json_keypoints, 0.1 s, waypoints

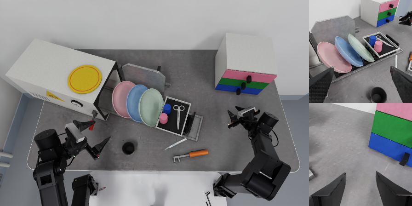R 365 -394 111, 80 34 -49, 42 -90 7, 44. L 201 213 292, 64 -65 -41, -71 -70 0, 85. Camera -3 3 982, 42 0 -91, 0 -100 0
{"right": {"points": [267.9, -434.6, 169.8, 351.0, -364.9, 109.3, 378.0, -422.8, 113.5]}, "left": {"points": [123.5, 290.4, 341.2, 163.1, 175.6, 292.1, 237.9, 249.4, 292.5]}}

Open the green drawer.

{"right": {"points": [292.0, -443.5, 176.3, 389.9, -389.7, 122.0, 404.8, -452.5, 125.1]}, "left": {"points": [123.8, 289.5, 341.6, 163.4, 174.6, 292.4, 238.3, 249.3, 292.0]}}
